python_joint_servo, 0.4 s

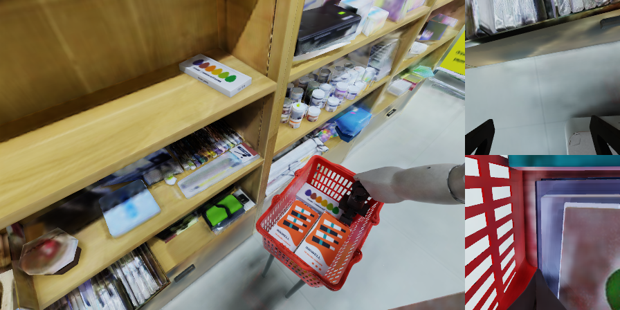R joints -15 -69 70 63 17 19 39, 260 -643 -564, -17 4 -99, 95 26 -15, 0. L joints -32 8 0 -99 0 38 0, 314 281 -548, 49 7 -87, -7 -99 -12, 83. Torso joints -252. Base. Head -34 50. Camera 182 17 373, 53 -36 -77, -56 -83 0
right.servo_j([-0.262, -1.205, 1.223, 1.095, 0.304, 0.328, 0.687])
right.gripper.move(0.000)
left.servo_j([-0.555, 0.143, -0.003, -1.720, 0.003, 0.658, -0.006])
left.gripper.move(0.083)
torso.move(-0.252)
base.move(0.000, 0.000, 0.000)
head.move(-0.592, 0.877)

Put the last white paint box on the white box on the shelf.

right.servo_j([-0.239, -1.221, 1.213, 1.121, 0.307, 0.315, 0.598])
base.move(0.000, 0.000, -0.002)
